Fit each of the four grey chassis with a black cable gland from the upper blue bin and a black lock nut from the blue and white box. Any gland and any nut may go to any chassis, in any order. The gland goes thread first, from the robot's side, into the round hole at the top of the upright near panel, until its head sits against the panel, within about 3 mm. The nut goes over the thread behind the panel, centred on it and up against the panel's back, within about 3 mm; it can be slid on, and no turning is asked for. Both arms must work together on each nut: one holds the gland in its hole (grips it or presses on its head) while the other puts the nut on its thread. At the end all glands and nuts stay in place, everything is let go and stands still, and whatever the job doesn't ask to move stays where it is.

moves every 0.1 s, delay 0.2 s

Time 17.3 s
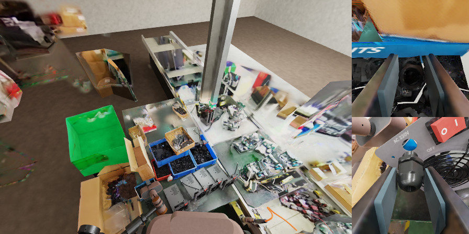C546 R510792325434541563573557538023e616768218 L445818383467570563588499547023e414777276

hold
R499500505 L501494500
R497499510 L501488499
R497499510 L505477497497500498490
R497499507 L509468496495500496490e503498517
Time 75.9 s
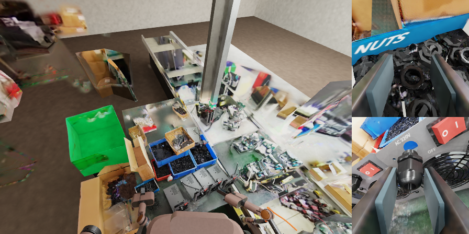C546 R572791361432541560571557541023e654764240 L440818374489557581599499515033e423772235

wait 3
L501501499
L501501498e480503507
L500502499e474504509
L500502500
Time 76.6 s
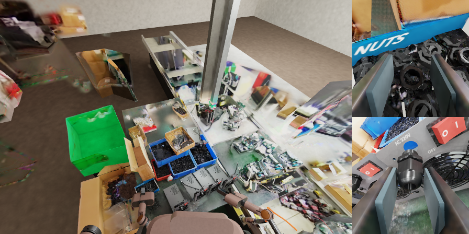C546 R572791361432541560571557541023e654764240 L441818373489557581599499515033e420772235

L500502500
L500502500e487502507
L500503500e484502509
L501503500
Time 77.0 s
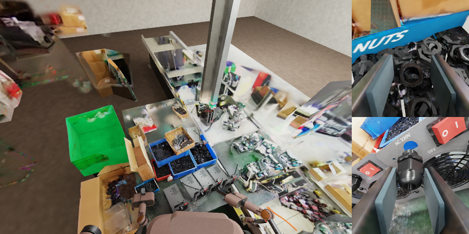C546 R572791361432541560571557541023e654764240 L441818373489557581599499514033e414773238

L500500500
L500500500
hold
hold
